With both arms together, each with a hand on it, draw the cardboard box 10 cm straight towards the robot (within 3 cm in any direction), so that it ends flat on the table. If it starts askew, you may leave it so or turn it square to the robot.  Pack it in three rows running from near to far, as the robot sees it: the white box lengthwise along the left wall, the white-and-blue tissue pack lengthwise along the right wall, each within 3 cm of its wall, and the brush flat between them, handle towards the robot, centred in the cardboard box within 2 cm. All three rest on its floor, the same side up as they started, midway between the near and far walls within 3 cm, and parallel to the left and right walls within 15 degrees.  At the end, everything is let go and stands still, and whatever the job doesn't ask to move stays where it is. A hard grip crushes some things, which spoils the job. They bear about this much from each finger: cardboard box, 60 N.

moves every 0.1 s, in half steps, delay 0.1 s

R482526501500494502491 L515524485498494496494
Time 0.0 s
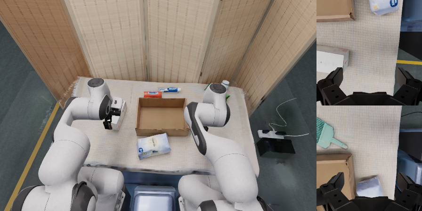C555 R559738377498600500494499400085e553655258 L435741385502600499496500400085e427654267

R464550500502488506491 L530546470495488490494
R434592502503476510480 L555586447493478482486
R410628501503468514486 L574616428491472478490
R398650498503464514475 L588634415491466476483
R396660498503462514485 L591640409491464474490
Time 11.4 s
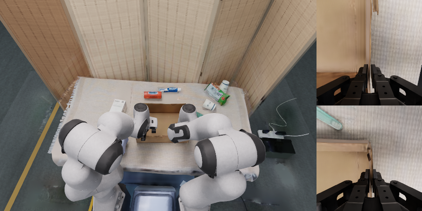C555 R540791384501600499500499400004e555647304 L478791382500600497502497400007e446648308

R486508421 L498500434506504500494
R485506443 L499500454504504500494
R488506461 L500500472
R489506475 L503500486
R491506480 L504500492
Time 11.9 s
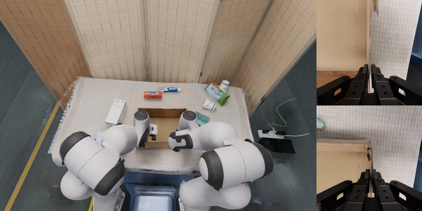C555 R539791376501600500500500400004e557646296 L477792375498600499501499400006e448649297

R491506484 L506500492
R491506484 L506500494
R491506486 L506500496
R493506490 L506500498
R494506494 L508500500
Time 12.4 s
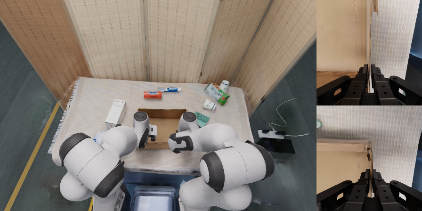C555 R539791374500600500499500400004e558646295 L477792373499600499500499400006e448649296

R494506496 L508498502
R494504496 L508498504
R494504498 L508498504
R494504498 L508498504
R494504498498500500540 L508498504502502498540
R494504498498500500540 L508496504502502498540
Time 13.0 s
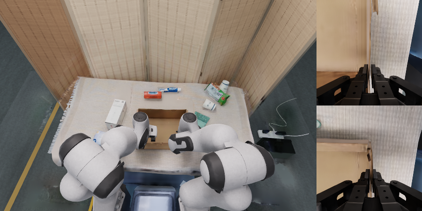C555 R539791374500600500499500400007e558646295 L477792373499600499500499400008e448649295

R494504498498500500540 L506498504502502498540
R496502500500500500535 L498498508502500500534
R498472504500500502526 L493474512502498500524
R500440504500500502517 L491450511502498502515
R492398506500500502508 L488412507500498502505
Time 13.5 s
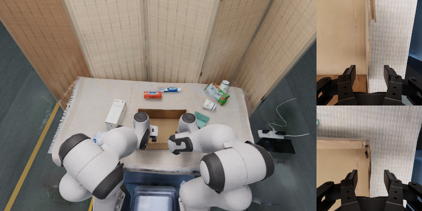C555 R538790373501600500499500400051e559647291 L479790374501600500499500400051e448650292

R484362507 L486382499
R443368517502480508500 L468380492500488500500
R405388523505462514500 L449390485498476498500
R369430529505446520500 L424424474494458492500
R350464534503438520500 L408454467487446489500
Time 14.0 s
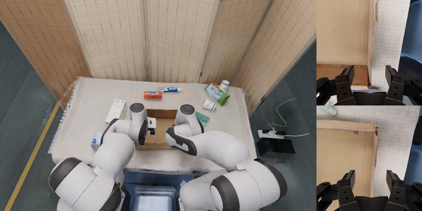C555 R526771377495600503511504401051e563648281 L476772374505600497508497400051e447653276

R344488541501434520500 L392480462485436485500
R341502553503432520500 L384496458481430485500
R341508563503432520500 L382502458481426485500
R342512569503432520500 L384502458479426485500
R342512573505432520500 L388500458479426483500
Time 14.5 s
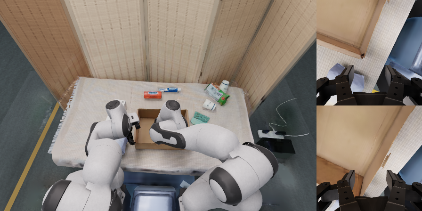C555 R494768380479598501548511413051e559647293 L457769370520598492544483412051e448657267

R340510577507432520500 L390500458479426483500
R336510577507432520500 L392500458479426483500e554520493
R334508579509432520500 L391500456479426483500e556514507
R332508577509432520500 L395500456477426483500
R332508575507430520500 L397502456477426483500
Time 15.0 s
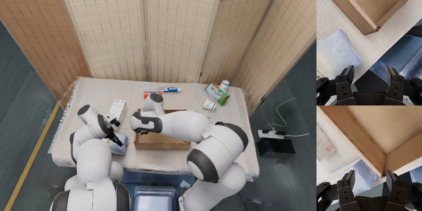C555 R464768389466594495576524439051e543649310 L438769365538592494573466440051e453658269

R328508572505428522500 L406506457475428483500
R326508572505428524500 L414512459473428481500
R342520569505432524500 L422524460473440485500
R359532568505438522500 L428536460475452487500
R401550559505456516500 L446550465479470491500
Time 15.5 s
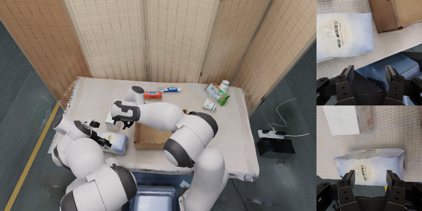C555 R434771395459590483589536474051e525658323 L423770361549587505585453476051e456656276

R435562554503472510500 L460560472484482495500
R466544542500484506500 L473550479486492499500
R484522535500488506500 L483536483488498501500
R492498531502492506500 L487522485492498502500
R495486526502492506500 L485512489494500504500
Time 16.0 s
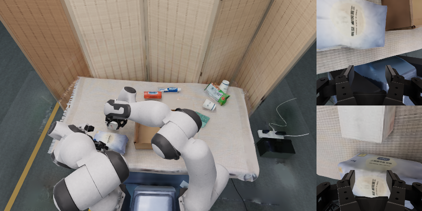C555 R426781399459589480591538482051e517666332 L420776359552585504584449485051e451652284

R497482524502492506500 L485508489494500504500
R499484522500492506500 L485508489494500504500
R503490518500494504500 L487506489494500504500
R503496512 L490506493
R500502504 L494504496
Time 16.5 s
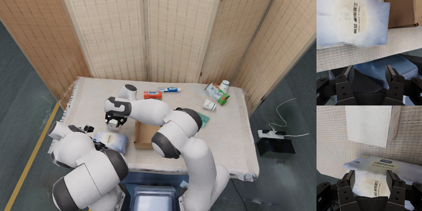C555 R426778402457588480590540485051e517666333 L418777358551586503585450485051e451651285

R496504498
R496504496
R498502498
hold
hold
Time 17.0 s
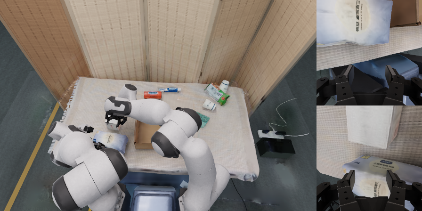C555 R426779402457588479590540485051e517666333 L418777358551586502585450486051e450651286

hold
hold
hold
R496524500 L498524502500498500500
R490550503500498500500 L494550506
R488576499 L497576512500496498500
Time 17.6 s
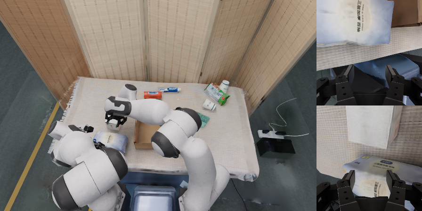C555 R426780402457588478590540485051e516668334 L417779358549587502587452487051e448650289

R486594499 L505592514
R486592497 L513592515502500494500
R488584497 L515588515502502494500
R487554485 L516560531502502494500
R486526471 L515534547504502494500
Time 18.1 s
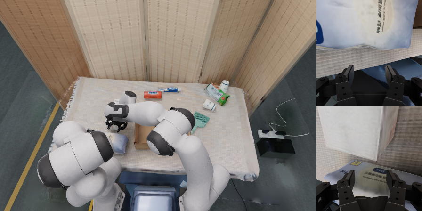C555 R424795399458588477591539486051e512673338 L416793360549587502587451489051e436647301

R486506463 L513516559504502496500
R490498457 L513506563506502498500
R498496460 L513504553
R504496460 L512502543
R506462458 L512468537
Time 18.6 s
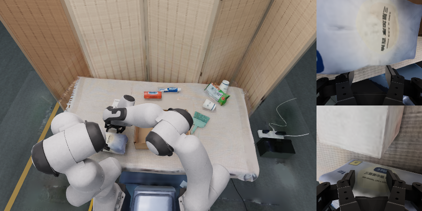C555 R422797396457588478590541485051e511673337 L417795366550587501586451487051e431647308

R504430458 L512436533
R504388458 L512392531
R505358454 L512354527506500498500
R515340449496498496500 L519332523506498498500
R523336447494498496500 L527324519508498500500
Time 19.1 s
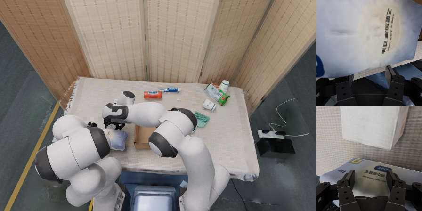C555 R421782399456588482590543487051e516667333 L417783369551586499586450488051e437647300

R553360447492510494500 L549344521508510500500
R579386450492522494500 L568366526508522500500
R616424454492538494500 L594404535506538498500
R644454458492550494500 L614432542504550498500
R664478461492558494500 L635458549504558496500
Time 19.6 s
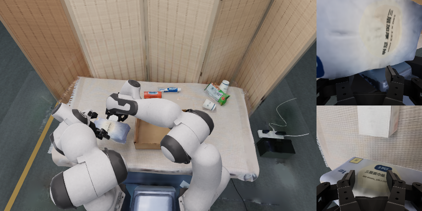C555 R434761401453588487587542474051e528656323 L426762372548587494584452475051e449650286

R672490463494560496500 L645472554502560494500
R672496465494562498500 L651478558501562490500
R670496467496564500500 L656482564501562488500
R669494469498564500500 L658484565501564486500
R665492469498564502500 L660486569499564484500
